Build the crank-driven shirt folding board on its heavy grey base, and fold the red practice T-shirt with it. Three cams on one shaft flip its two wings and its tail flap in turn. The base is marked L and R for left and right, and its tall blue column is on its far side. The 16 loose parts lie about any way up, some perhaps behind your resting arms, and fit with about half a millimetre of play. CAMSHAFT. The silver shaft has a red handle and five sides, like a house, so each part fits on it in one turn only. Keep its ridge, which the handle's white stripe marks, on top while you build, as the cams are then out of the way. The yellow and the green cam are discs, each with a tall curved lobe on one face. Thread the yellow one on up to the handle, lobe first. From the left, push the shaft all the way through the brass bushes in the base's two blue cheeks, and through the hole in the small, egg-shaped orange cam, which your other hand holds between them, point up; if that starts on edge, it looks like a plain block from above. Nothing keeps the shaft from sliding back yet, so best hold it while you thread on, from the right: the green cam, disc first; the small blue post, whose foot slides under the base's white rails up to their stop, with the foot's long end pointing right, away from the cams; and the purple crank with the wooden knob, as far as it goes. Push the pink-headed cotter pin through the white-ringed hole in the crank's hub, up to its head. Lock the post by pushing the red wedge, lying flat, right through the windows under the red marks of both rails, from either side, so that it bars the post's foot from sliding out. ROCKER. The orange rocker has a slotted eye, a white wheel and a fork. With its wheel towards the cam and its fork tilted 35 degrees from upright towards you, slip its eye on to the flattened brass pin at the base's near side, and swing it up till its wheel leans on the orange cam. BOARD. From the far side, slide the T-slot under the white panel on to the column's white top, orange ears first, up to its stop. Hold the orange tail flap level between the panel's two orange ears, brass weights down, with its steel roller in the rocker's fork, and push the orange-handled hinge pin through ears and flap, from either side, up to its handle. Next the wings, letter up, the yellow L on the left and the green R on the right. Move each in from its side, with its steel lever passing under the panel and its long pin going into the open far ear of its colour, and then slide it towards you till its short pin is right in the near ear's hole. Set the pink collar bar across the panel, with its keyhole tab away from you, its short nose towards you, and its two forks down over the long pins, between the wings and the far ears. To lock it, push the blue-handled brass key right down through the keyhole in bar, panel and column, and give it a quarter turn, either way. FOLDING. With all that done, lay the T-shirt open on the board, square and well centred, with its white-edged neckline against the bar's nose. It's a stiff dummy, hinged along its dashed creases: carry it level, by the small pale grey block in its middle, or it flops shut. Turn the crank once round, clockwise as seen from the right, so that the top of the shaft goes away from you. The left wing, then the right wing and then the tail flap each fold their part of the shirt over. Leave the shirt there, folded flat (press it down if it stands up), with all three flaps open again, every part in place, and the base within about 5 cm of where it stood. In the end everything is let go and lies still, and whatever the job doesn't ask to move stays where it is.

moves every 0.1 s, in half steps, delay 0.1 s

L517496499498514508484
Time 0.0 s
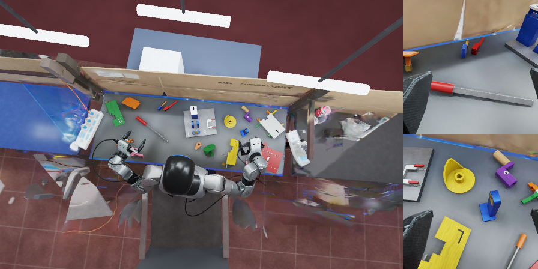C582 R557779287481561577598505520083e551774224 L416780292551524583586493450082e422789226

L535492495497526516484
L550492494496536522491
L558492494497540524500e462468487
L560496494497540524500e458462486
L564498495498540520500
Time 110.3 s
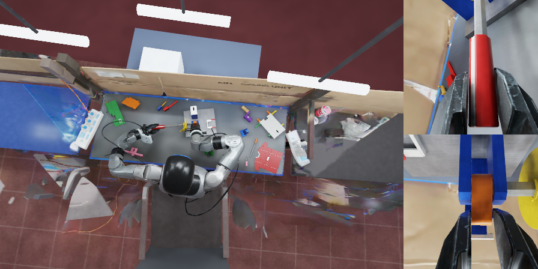C582 R490791310493572570400500490016e536742277 L440798307583535544508570429019e398762251

R496496499 L510498501
R496496499 L513498499
R500500500 L500500500500500500490
L500500500
hold
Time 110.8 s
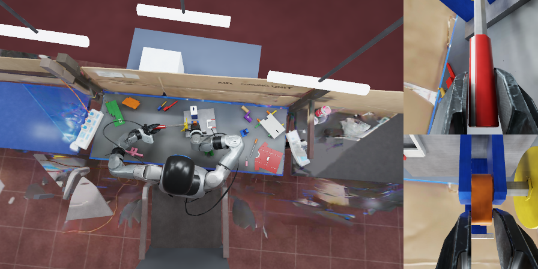C582 R489791310493572570400500490016e536742277 L441798307583535543508570429019e398762251

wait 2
R499502502 L502498501502500501490
R497506503 L504498501504502499490
R497508503 L504498501506502500490
R498504501 L504498501504502499490
R500500500 L500500500500500500490
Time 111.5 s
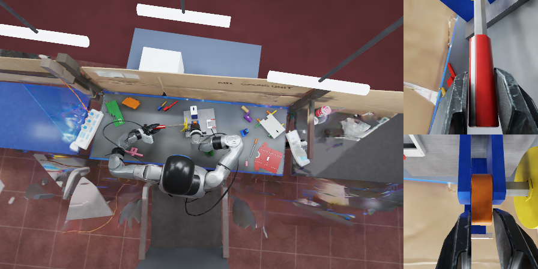C582 R489791310494571570400501490016e536742278 L441798307583535544508571430019e398762250

hold
hold
hold
R498504501 L502498501504500499490
R495506503500498500490 L504498499506502500490
R497506503 L504498499506502500490
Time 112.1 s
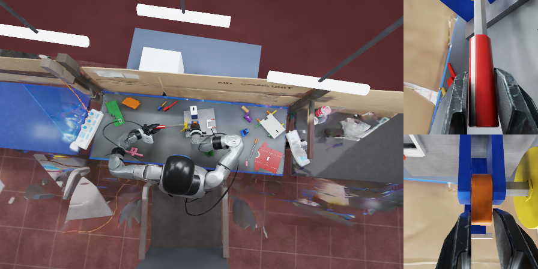C582 R489791310494571570400501490016e536742278 L441798307583534544508571430019e398762250

R496504501 L504498499
R500500500 L500500500500500500490
hold
hold
hold
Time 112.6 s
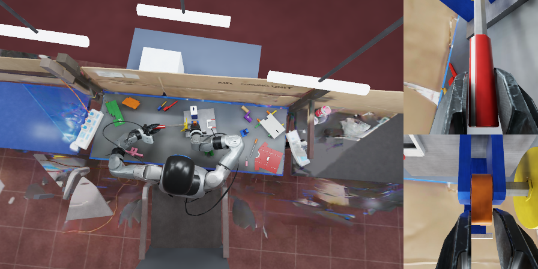C582 R489791310493571570401500490016e536742277 L441798307583534544508572431019e398762250

hold
L498500499
L494502498
L494502498498500499490
L494502498496500501490
L496502499
hold
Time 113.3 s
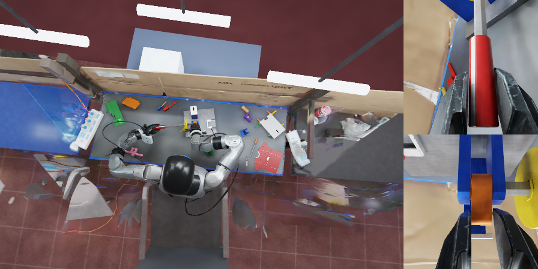C582 R489791310493571570401500490016e536742277 L440798307583534544508571430019e398762250

hold
hold
L502502499
R498502499500502500490 L504500499500500500490
L509500498
L513502499
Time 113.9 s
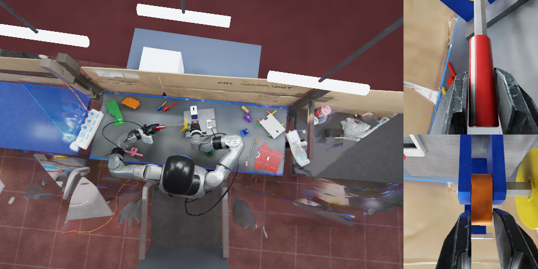C582 R490791310494571570400501490016e536742277 L441798307583535544508570429019e398761250

L515500500
R500500500 L500500500500500500490
L500500500
hold
hold
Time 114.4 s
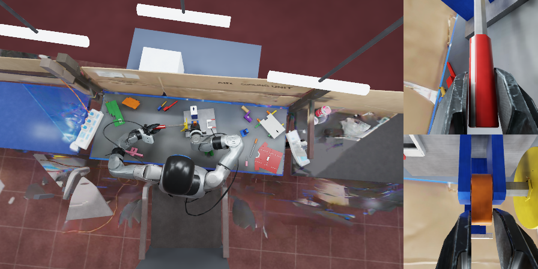C582 R489791310494571570400501490016e536742278 L441799307582535544508570429019e398761250

hold
R499504502 L504498501504502499490
R497506503 L505496504507502498490
R496506505 L505496504507502498490
R500500500 L500500500500500500490
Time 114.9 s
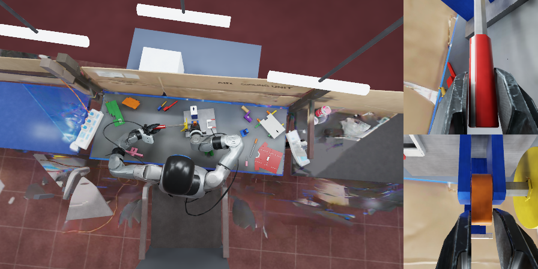C582 R489791310494571570400501490016e536742278 L441799308583534544508571430019e398762250

hold
R501500498
hold
hold
R498502499500500500490 L502498501504502499490
